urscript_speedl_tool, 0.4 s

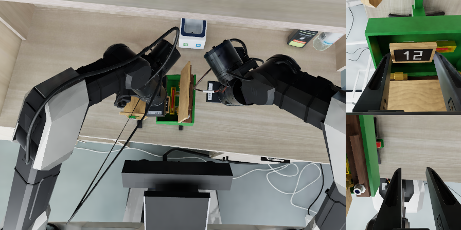R 130 604 200, -2 96 28, 100 4 -6, 27. L -24 657 190, 25 97 -1, 6 -1 100, 47. Camera 830, 0 97 23, 100 0 0

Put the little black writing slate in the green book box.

speedl(in_tool([0.000, 0.000, 0.000, 0.00, 0.00, 0.00]), a=5) # right
rq_move(189) # right
speedl(in_tool([0.010, 0.003, 0.021, 0.00, 0.00, 0.00]), a=5) # left
rq_move(253) # left
